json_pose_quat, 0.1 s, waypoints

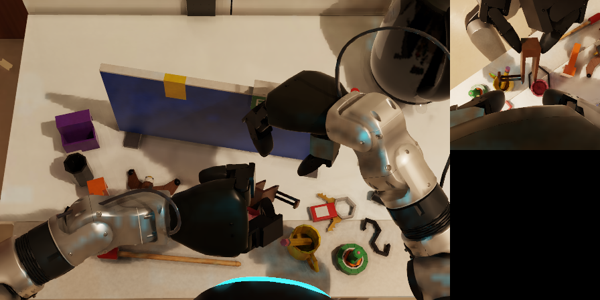R 297 -32 217, -42 12 -90, 46 88 -10, 40, tips -31 59 127, -29 107 123, -56 44 54. L 247 1 206, 67 -42 -61, -38 -90 21, 20, tips 6 73 129, 3 99 133, 43 41 59. Camera 16 30 871, 40 2 -92, 10 -100 2
{"right": {"position": [0.297, -0.032, 0.217], "rotation": [0.227, -0.243, -0.943, -0.007], "gripper": 0.040, "thumb": [-0.031, 0.059, 0.127], "index": [-0.029, 0.107, 0.123], "middle": [-0.056, 0.044, 0.054]}, "left": {"position": [0.247, 0.001, 0.206], "rotation": [0.178, 0.887, -0.136, 0.404], "gripper": 0.020, "thumb": [0.006, 0.073, 0.129], "index": [0.003, 0.099, 0.133], "middle": [0.043, 0.041, 0.059]}}

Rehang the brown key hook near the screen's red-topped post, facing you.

{"right": {"position": [0.285, -0.010, 0.212], "rotation": [0.312, -0.223, -0.923, 0.020], "gripper": 0.037, "index": [-0.029, 0.108, 0.123]}, "left": {"position": [0.247, 0.003, 0.205], "rotation": [0.178, 0.890, -0.127, 0.399], "gripper": 0.003}}
